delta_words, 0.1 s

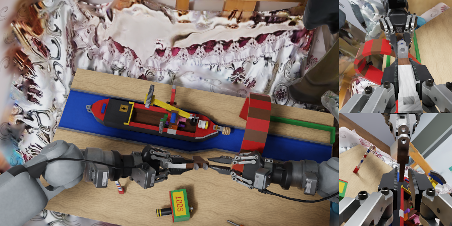R 104 952 284, -98 8 19, 11 -60 80, 16. L 47 924 271, 93 34 11, -12 59 -80, 14. Camera 1290, 0 92 40, 100 0 0

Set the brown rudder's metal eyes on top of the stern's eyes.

R right 2 down 1 away 2 tipaway 0 open 1 L right 0 tipaway 0 close 14
